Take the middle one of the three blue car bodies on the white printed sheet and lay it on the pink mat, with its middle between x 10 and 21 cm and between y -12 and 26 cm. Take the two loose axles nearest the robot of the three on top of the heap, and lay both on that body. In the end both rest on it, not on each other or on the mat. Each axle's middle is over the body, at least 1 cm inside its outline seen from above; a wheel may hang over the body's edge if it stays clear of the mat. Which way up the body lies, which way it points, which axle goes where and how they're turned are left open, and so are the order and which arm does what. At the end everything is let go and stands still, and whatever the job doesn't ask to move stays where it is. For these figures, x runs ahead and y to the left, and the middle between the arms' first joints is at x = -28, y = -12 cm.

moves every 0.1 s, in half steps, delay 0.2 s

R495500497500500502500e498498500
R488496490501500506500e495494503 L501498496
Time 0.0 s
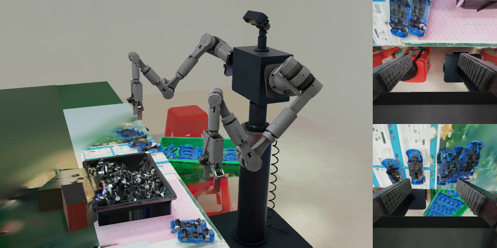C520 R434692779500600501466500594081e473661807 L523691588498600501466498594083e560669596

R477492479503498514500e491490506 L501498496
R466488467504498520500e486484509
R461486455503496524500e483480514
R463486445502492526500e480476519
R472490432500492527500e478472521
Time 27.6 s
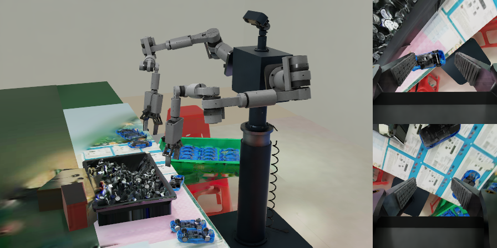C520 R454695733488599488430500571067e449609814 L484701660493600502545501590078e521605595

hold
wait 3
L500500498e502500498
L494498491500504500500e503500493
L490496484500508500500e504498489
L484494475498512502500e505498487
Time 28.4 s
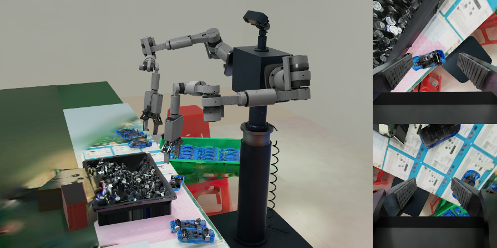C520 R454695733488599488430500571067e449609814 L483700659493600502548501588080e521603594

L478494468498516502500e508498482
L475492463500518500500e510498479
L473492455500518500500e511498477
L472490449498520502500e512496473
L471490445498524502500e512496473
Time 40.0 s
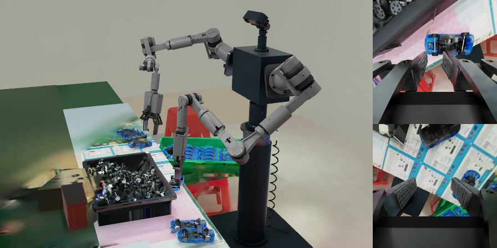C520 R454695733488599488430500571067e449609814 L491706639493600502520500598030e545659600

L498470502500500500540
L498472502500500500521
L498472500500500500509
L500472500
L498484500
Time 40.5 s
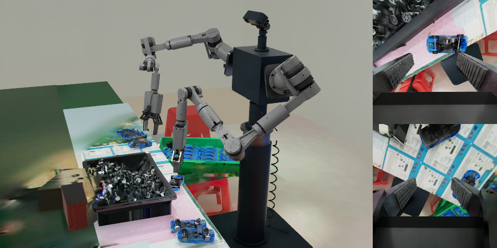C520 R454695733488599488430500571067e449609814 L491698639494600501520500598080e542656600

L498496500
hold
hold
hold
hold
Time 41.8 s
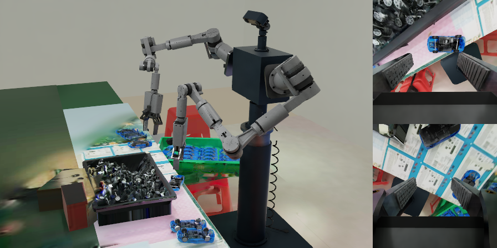C520 R454695733488599488430500571067e449609814 L491696638493600501520500598080e541655601

done
